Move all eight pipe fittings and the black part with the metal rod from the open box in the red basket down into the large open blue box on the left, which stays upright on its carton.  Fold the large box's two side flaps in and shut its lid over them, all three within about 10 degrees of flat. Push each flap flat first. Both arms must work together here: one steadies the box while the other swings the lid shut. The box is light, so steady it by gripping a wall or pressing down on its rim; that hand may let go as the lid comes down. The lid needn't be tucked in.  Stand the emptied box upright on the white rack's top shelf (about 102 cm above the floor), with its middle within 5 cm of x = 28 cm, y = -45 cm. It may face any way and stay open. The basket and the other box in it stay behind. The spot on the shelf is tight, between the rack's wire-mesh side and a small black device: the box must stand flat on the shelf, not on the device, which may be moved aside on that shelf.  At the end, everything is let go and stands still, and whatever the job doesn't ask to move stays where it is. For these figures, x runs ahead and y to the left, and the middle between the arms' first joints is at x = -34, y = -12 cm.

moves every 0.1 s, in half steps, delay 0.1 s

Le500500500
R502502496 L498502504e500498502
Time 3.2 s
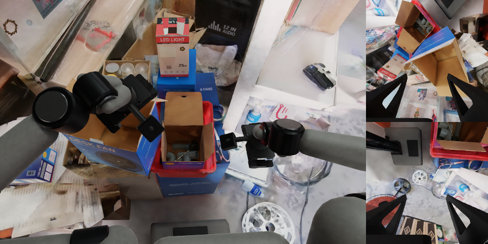C561 R553671318501600498496502600090e610584269 L467624330500595530427520434089e406596249

R502502496 L494502508498498498500e500496504
L492502510e500492506
L491498514496498498500e500488508
L487496519e500486510
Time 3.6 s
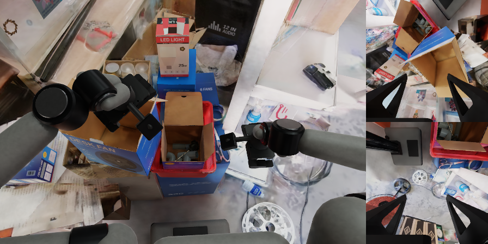C561 R553671318501600498496502600090e610584269 L466625331499596528428519433089e406594250

L483496523496496498500e500484510
L481496523496496496500e499482512
L479492527496496496500e499478512
L477492527496494496500e501474512
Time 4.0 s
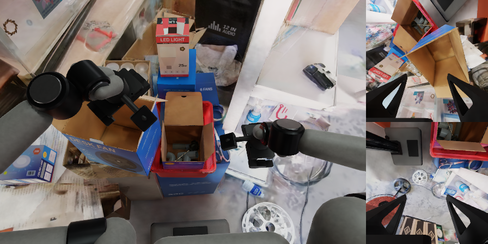C561 R553671318501600498496502600090e610584269 L462626334500597523430517431089e406591251

L473488531496492496500e501472512
L471488529496494496500e502470510
L469488529496492496500e502468510
L465486526494490494500e502466508
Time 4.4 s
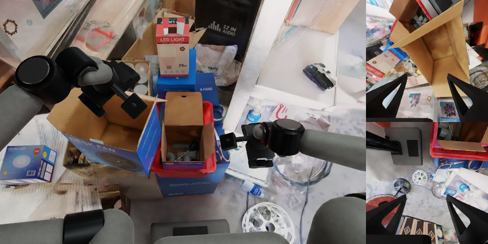C561 R553671318501600498496502600090e610584269 L456626339501598519434515426089e406586253

L461484526496490494500e504462506
L459482524496490494500e504460502
L459478522498488494500e506460500
L453476522498486494500e506460498
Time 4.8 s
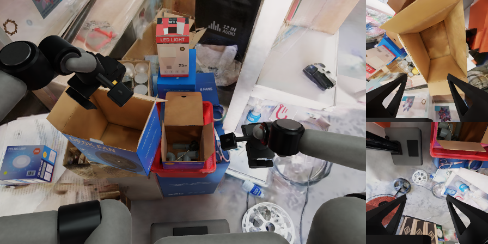C561 R553671318501600498496502600090e610584269 L447625343504599513441513420089e406579254

L451480514496486492500e506460494
L449478510498486492500e506458490
L452476506498484492500e509460486
L450472504500484492500e509460484
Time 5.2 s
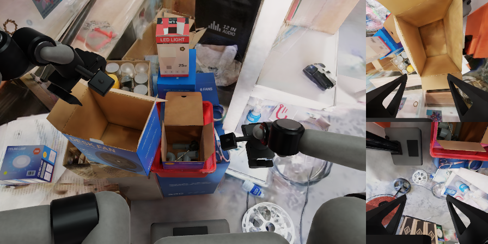C561 R553671318501600498496502600090e610584269 L437623345508599509450512414089e408572253

L448474498500484492500e511460480
L448478490500482490500e511462476
L451476486500482490500e511464473
L451476482502482490500e511466471
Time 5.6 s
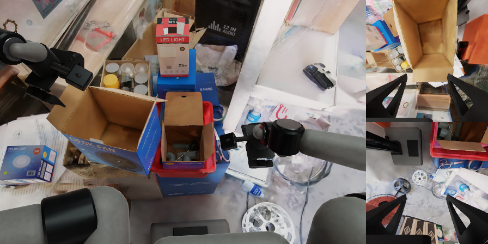C561 R553671318501600498496502600090e610584269 L426621342513599507462512408089e409564249

L453478478502482490500e512468469
L453482472502482490500e514472467
L457482470504482490500e514474465
L462486466505482488500e514476463
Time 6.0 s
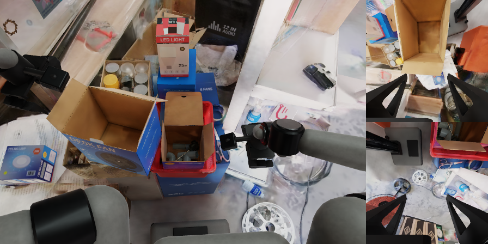C561 R553671318501600498496502600090e610584269 L417620336520598508475513404089e412559243

L464488462505484488500e514480463
L466490460504484490500e514482463
L470494461504484490500e514486463
L474496461504484490500e514490463
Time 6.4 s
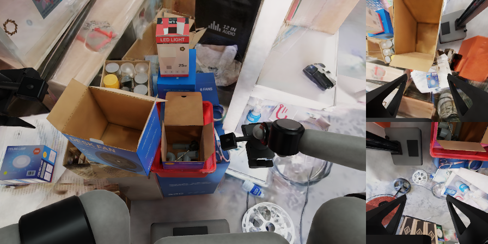C561 R553671318501600498496502600090e610584269 L410620327527596510487514402089e414555235

L476498459505484488500e512492465
L482500461504486490500e512494465
L484502463504486490500e512496467
L486504463504488490500e512498469
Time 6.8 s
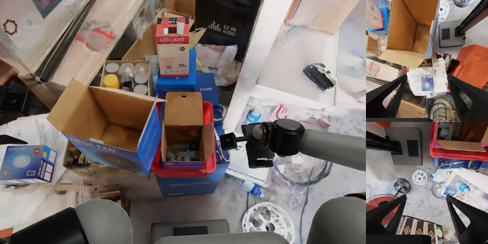C561 R553671318501600498496502600090e610584269 L407622317533593514498515401089e416554228

L488506465504490492500e509498470
L491504470504490492500e509500472
L493504474504492494500e509500476
L491504476502492494500e507502480
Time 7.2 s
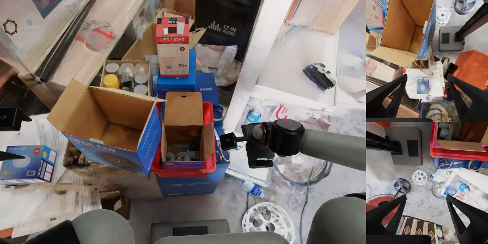C561 R553671318501600498496502600090e610584269 L405625310538591516506515401089e418554223

L495504480502492494500e507502482
L495504484502494496500e505502486
L498502492e502502490
L494498496504496498500e502500494
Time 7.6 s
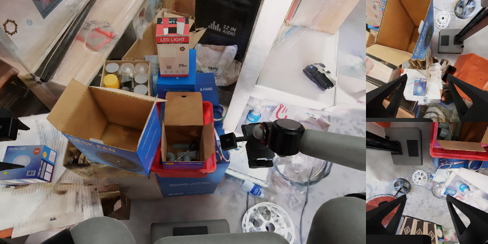C561 R553671318501600498496502600090e610584269 L405627305540590518510515402089e419555220

L496498500e500500498
L496500500
L496500500
L496500502
L496500502
hold
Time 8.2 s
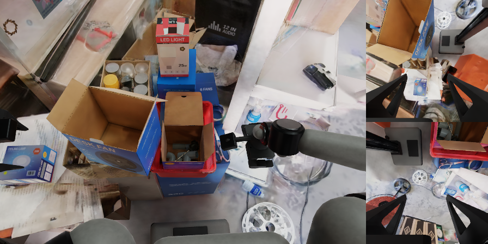C561 R553671318501600498496502600090e610584269 L405627305541589519511516402089e420555219

hold
hold
hold
R476506509500492504460
R449512516500484508460
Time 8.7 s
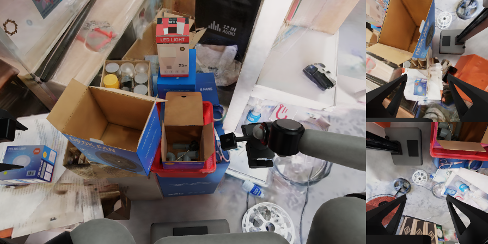C561 R553671318500600498496502600082e610584270 L404626305541589520511517402089e420555219

R419520526497474514460
R404524534497470516460
R396528545497468516476e455542568
R390530547495466518492e447546570
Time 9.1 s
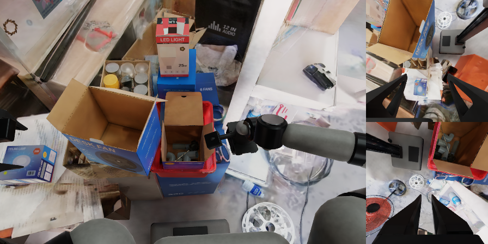C561 R538676324492600496479502598017e605591279 L404626305541589520511517402089e420555219

R392530545493466518500
R396536535491464516500
R404540534491466516500
R407540526491466516500
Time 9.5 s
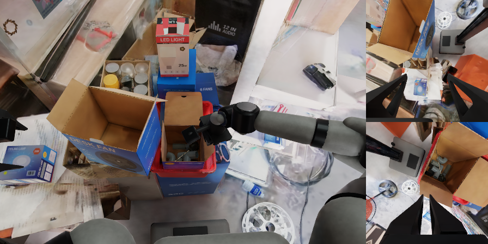C561 R519683333483598488457503590013e595601290 L404626305541589520511517402089e420555219

R411538522491466516500
R415538518489466516500
R429534515489470514500
R443532511492476510500
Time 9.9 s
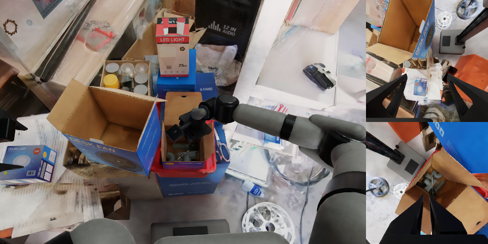C561 R503690338477595478437503578013e583611297 L404626305541589520511517402089e420555219

R470530507496484504500
R488530505498492502500
R498518502
R502508502
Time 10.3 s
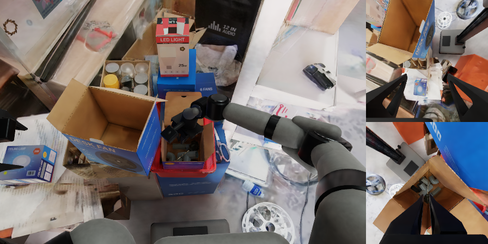C561 R498696340476593473430503572013e576617299 L404626305541589520511517402089e420555219

hold
R496496502
R496496502
R498498502
R500498500
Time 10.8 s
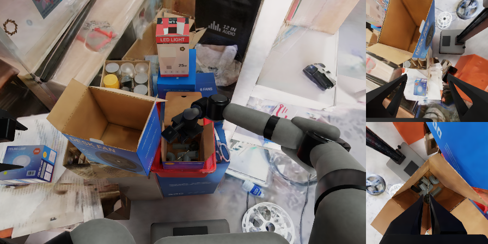C561 R498697340476593473430503571013e576617299 L404626305541589520511517402089e420555219

hold
hold
R498526494
R495552488500500502500
R491572484
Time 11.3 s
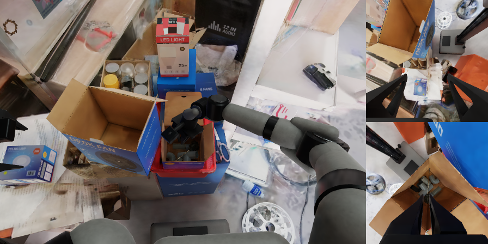C561 R498699340477593473430503571013e575619299 L404626305541589520511517402089e420555219

R491576486502500506500
R490560492504500506500
R490558494
R492558502504500504500
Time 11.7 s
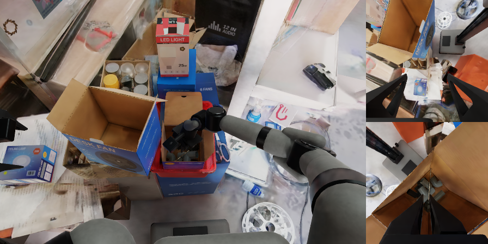C561 R497713337475593473429502571013e572626297 L404626305541589520511517402089e420555219

R490548502
R492540500
R492532506
R492526506
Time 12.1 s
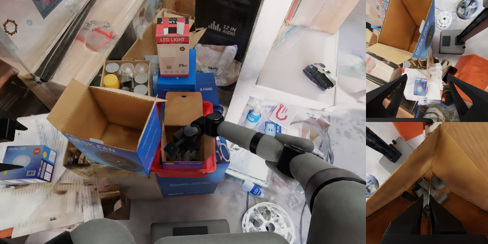C561 R497722338475593474429501571013e568630297 L404626305541589520511517402089e420555219

R490522502504500502500
R492512502
R494508504
R498508506
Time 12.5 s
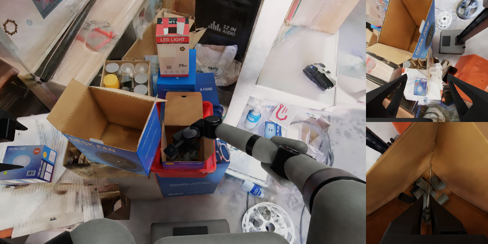C561 R497726338475593475429500571013e565632296 L404626305541589520511517402089e420555219

R500510508502502500500
R498510506
R498508506
R498508506502502502500
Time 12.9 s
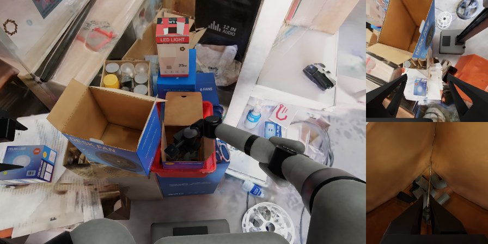C561 R498728339476594475429500571013e563632297 L404626305541589520511517402089e420555219

R498510506
R496506504
R494500502
R494498502
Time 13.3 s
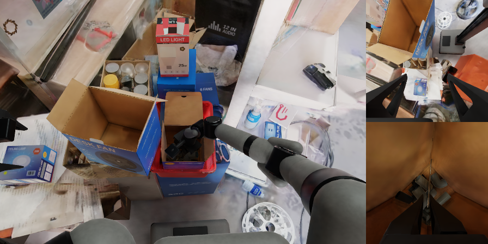C561 R498730339476594475430501571013e562633297 L404626305541589520511517402089e420555219

R496500502
R496500502
R496500500
hold
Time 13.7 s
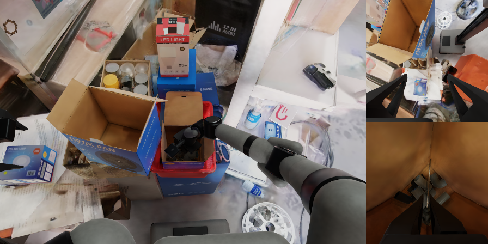C561 R498729340475594476430500571013e562633297 L404626305541589520511517402089e420555219

hold
R490510498496500498500
R482520497494500498500
R484522495494500500500
R494522494
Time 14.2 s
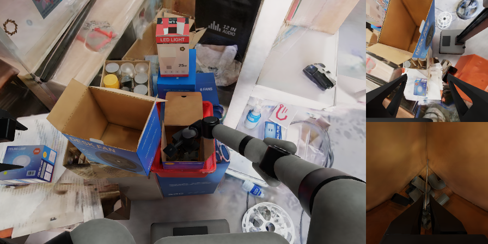C561 R496732340475593475430500572013e558634297 L404626305541589520511517402089e420555219

R504522496
R502520496
R496514500
R496512502
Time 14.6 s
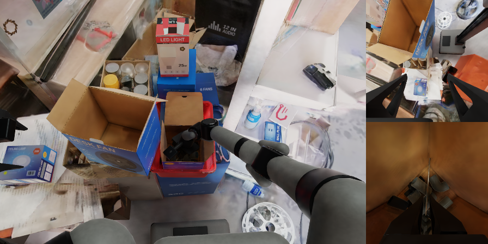C561 R496736339475593473430502572013e554635297 L404626305541589520511517402089e420555219

R496510500
R500508500
R502508502500500498500
R506510502
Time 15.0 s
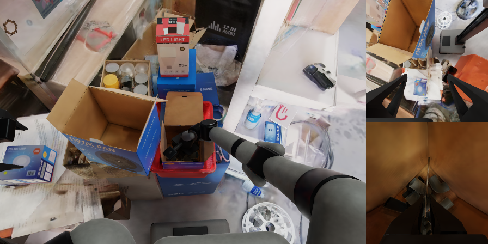C561 R496738340475593473430502572013e551635297 L404626305541589520511517402089e420555219

R504508502
R502506500500500500487
R500502500500500500487
hold
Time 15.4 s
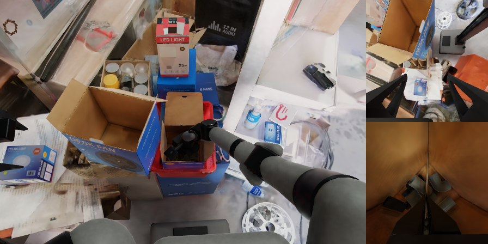C561 R497739340476593473430502572004e550635297 L404626305541589520511517402089e420555219

hold
hold
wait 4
R510486506502498498498
R520472511502498496498
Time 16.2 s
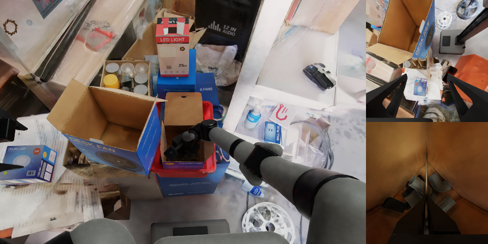C561 R496739340476593473430502571004e551635297 L404626305541589520511517402089e420555219

R521454513506500496498
R525444513508502498498
R524434509510502500497
R522430511510504500498
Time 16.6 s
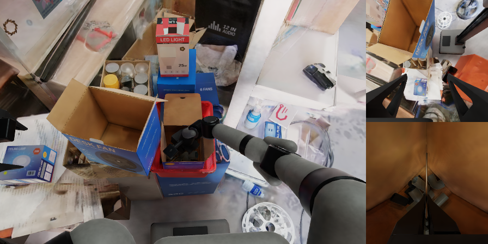C561 R496729340474594477429498570004e561632297 L404626305541589520511517402089e420555219

R516424511506502502497
R512420511502502504497
R514414509
R514406509498502500497
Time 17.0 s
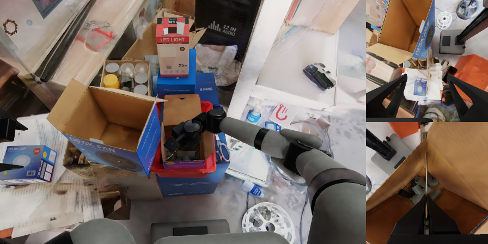C561 R496713341470593480429492570004e572625298 L404626305541589520511517402089e420555219

R514396507
R516390505498500500497
R516386505500496504497
R516388499500494506497
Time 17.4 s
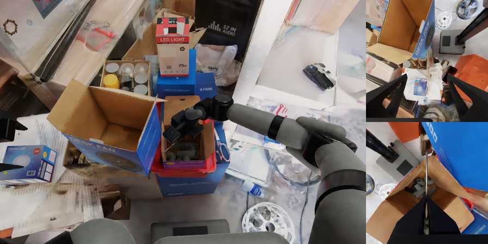C561 R496692341468592479428491569004e579615299 L404626305541589520511517402089e420555219

R514384503500494508498
R510380506499494512498
R502380504499494514497
R502382502499494514498
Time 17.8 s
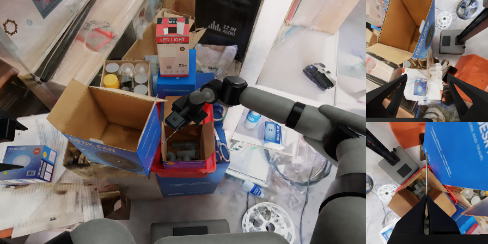C561 R496669341461589477426485565004e586605298 L404626305541589520511517402089e420555219

R496382502499496514498
R492378506499500512498
R486378505497504512498
R482380507498508510498
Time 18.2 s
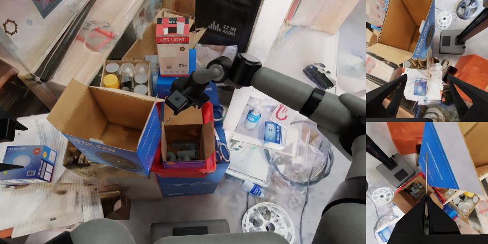C561 R493645342452584476426476563004e589597297 L404626305541589520511517402089e420555219

R476382509498514508498
R470382509498518506498
R458388508498526504498
R448392506496530504498
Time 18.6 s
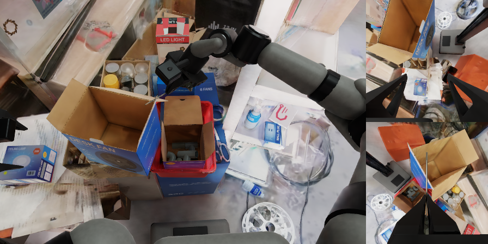C561 R488623345445581481436474572003e587589298 L404626305541589520511517402089e420555219

R442410503496532502498
R446426505496534498498
R448444502496534496498
R448452502496534494498
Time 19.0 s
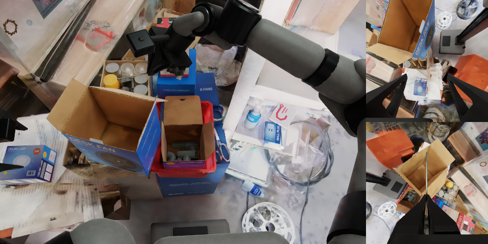C561 R478607346442581491455477586003e580580301 L404626305541589520511517402089e420555219

R452462504494536492498
R450468500492534492498
R450478496490534492498
R450484494490534492498
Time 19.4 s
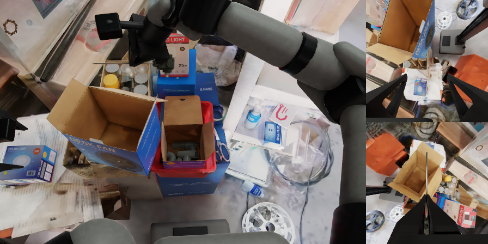C561 R468601347446584502477483596003e568573303 L404626305541589520511517402089e420555219

R452492490488532489498
R453498488489530487498
R453506484487530487498
R451512480487530485498
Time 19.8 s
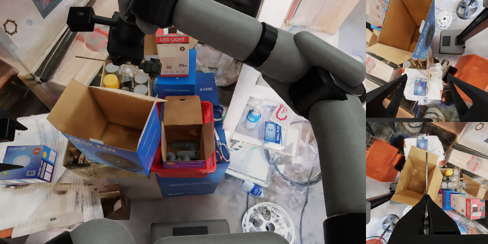C561 R459601347453588507499492600003e552570305 L404626305541589520511517402089e420555219

R453526474485530483498
R455536472485528481498
R458566462481524481498e413492476
R464590456479520479498
